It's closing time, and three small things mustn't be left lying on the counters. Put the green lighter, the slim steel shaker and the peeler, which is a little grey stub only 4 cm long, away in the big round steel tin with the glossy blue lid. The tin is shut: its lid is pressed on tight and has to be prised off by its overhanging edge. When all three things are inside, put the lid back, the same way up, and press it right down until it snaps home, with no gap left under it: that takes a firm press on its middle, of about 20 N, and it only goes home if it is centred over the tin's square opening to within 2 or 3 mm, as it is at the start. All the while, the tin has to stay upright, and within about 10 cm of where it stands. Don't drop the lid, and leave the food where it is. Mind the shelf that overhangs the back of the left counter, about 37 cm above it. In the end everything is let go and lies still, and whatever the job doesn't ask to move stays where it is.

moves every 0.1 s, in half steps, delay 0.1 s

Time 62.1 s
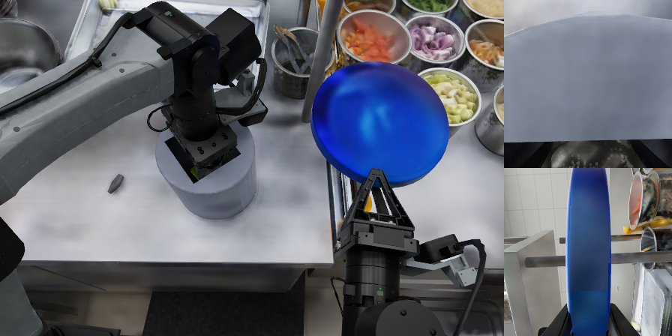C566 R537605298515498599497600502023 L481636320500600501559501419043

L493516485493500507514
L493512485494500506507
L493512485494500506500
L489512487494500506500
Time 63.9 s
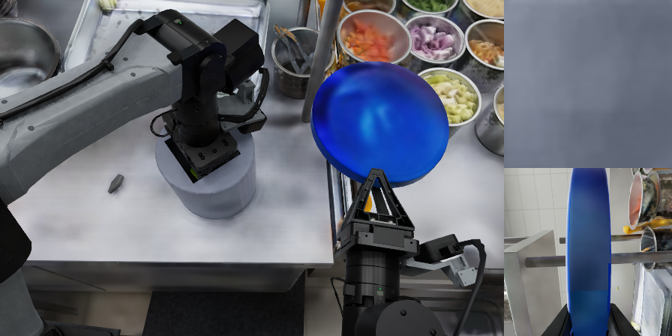C566 R537605298515498599497600502023 L480638319495600498559501419050

L469364492527492466495
L445382486530486468490
L420424480524482476492
L412468479519480484500
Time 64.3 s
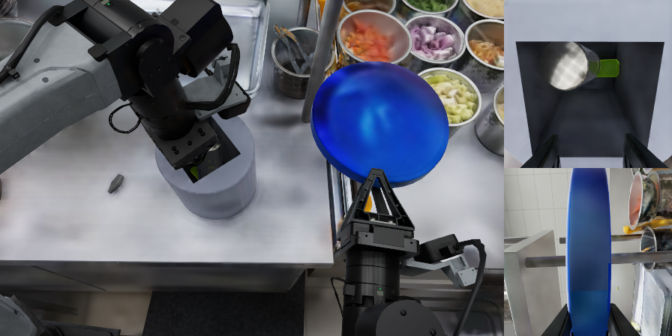C566 R537605298515498599497600502023 L474623315508599508562501422040

L446486496515484489500
L450482502519484486500
L446478506525482482500
L426478498525478482500
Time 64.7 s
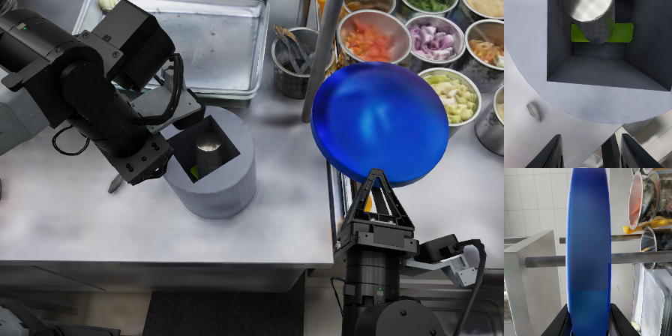C566 R537605298515498599497600502023 L462623310509599510569501427038

L446472502525482484500
L451482510527482484500
L447502512527480484500
L431514510527476484500
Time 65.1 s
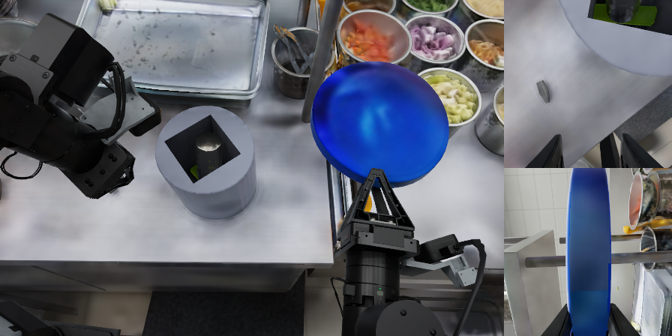C566 R537605298515498599497600502023 L451622307512598518577502436038

L437522521531476482500
L453530536535478481500
L463540543535480483500
L476548554535480483500
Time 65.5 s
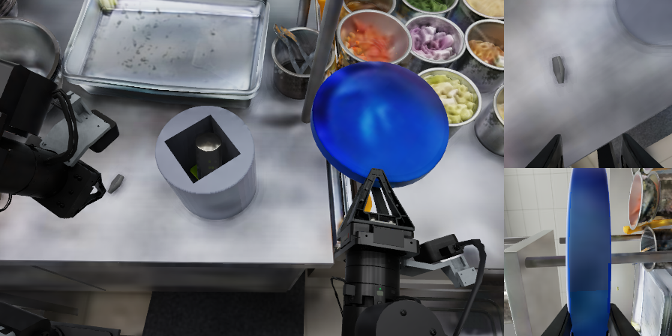C566 R537605298515498599497600502023 L438633304514596525587500451038

L487542563537482485500
L493532567537484485500
L495518567537486487500
L499500562535488489500
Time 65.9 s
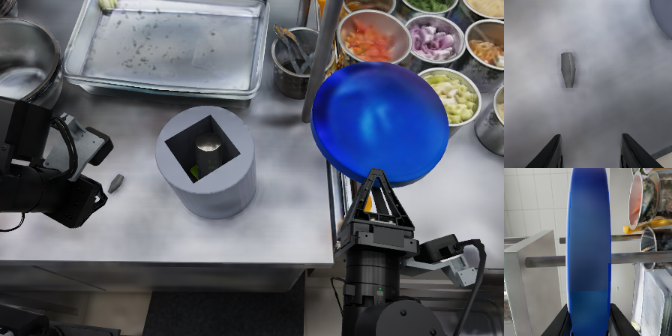C566 R537605298515498599497600502023 L435644306515594531590499457038

L499494558531490489500
L498492554529490492500
L496496548525490492500
L497498542524492494500
